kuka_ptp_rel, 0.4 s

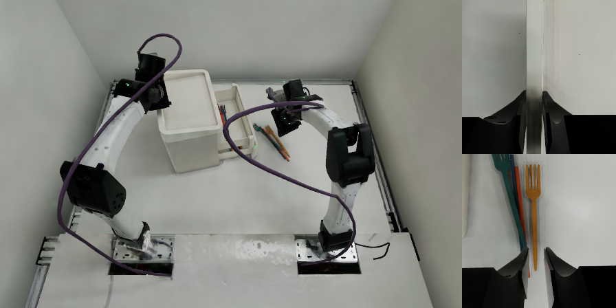R joints 14 113 86 -37 -7 -14, 429 -187 78, 37 20 -91, 49 -87 1, 16. L joints -14 94 96 -50 -20 -20, 415 254 262, 69 18 -70, 25 -97 0, 15. Camera -175 12 950, 50 0 -87, 1 -100 0

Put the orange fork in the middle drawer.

R: PTP_REL {A1 0.04, A2 0.10, A3 -0.36, A4 0.47, A5 0.04, A6 -0.08}
R: GRIP(16.0)
L: GRIP(0.0)
